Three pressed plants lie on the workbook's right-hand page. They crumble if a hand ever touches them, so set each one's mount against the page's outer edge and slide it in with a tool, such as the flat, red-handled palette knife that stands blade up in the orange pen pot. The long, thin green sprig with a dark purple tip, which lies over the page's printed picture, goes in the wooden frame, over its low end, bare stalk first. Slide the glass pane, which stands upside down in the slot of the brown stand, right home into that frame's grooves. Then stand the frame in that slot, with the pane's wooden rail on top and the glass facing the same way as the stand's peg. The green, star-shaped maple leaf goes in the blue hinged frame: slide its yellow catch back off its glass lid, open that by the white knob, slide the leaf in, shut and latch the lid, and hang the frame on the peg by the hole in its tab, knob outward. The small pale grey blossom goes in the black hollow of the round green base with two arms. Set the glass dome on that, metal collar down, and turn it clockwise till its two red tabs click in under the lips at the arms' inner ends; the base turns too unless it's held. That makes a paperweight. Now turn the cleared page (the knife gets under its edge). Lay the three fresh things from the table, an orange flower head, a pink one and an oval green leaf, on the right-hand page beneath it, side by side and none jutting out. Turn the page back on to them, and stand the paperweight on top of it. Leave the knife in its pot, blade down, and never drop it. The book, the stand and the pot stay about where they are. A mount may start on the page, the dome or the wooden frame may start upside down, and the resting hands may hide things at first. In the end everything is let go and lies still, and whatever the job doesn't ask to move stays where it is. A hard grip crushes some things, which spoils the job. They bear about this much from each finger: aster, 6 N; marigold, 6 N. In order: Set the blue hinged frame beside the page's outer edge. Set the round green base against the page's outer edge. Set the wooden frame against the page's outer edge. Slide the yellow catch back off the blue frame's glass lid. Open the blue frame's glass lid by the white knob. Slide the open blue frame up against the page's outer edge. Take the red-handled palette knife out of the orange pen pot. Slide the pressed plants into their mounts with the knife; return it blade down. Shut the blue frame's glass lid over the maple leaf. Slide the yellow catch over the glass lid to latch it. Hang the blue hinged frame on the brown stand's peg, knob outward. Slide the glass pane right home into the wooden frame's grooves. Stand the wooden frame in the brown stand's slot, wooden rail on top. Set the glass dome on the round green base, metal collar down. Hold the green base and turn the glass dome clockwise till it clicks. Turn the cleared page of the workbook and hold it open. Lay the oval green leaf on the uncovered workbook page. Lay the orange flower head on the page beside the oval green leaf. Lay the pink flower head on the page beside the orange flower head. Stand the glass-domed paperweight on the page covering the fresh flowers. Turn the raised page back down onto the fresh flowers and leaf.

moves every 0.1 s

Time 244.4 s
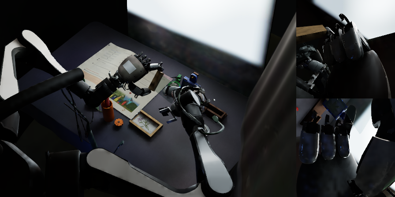C551 R519720433445519581431436468032 L505727455587548485548428550077

R500500500500500500505
R500500500500500500505
R500500500500500500505
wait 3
R508498488499499499500 L498502503501506502490
R516497475499499497500 L496503506502511505490
R520497474 L494504510504509506490
R512505483498498493506 L491504516504509507490
